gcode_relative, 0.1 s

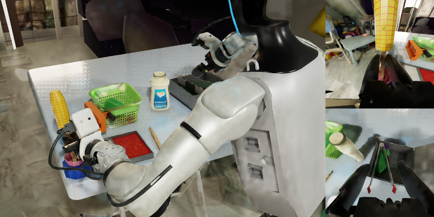R 347 -281 110, 68 -8 -73, -12 -99 0, 69. L 380 192 90, 98 -9 -18, -9 -100 1, 9. Camera -261 594 571, 58 -66 -48, -75 -66 0

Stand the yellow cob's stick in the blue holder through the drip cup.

T1 G91 G1 X0.0 Y0.0 Z0.0 A0.0 B0.0 C0.0 S69.6
T2 G91 G1 X-3.8 Y0.1 Z-1.1 A-0.6 B-2.6 C0.1 S0.0
